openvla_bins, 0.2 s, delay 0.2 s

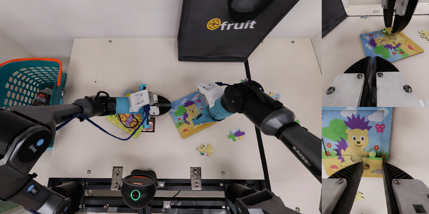R 174 38 569, -4 26 97, 90 -41 15, 37. L 25 -4 589, 92 0 40, 11 96 -26, 4. Camera 585, -1 -28 -96

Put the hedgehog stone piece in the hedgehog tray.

127 130 131 128 128 128 89 128 128 128 128 128 128 9
